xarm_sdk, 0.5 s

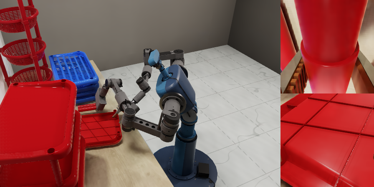R 480 201 91, 57 69 -44, 77 -64 0, 68. L 675 58 52, 41 -19 -89, -35 87 -34, 28. Base. Camera 84 1515 1232, 15 -81 -56, -98 -18 0
right.set_servo_cartesian([479.9, 200.7, 91.0, 179.8, -63.8, 50.5])
right.set_gripper_position(844)
left.set_servo_cartesian([675.5, 57.7, 52.4, -159.0, 17.1, -152.0])
left.set_gripper_position(355)
base.move(0.0, 0.0, 0.0)

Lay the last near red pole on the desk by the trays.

right.set_servo_cartesian([479.9, 200.6, 90.8, 180.0, -63.7, 50.3])
right.set_gripper_position(849)
left.set_servo_cartesian([677.3, 51.4, 28.6, -158.8, 17.4, -152.0])
left.set_gripper_position(0)
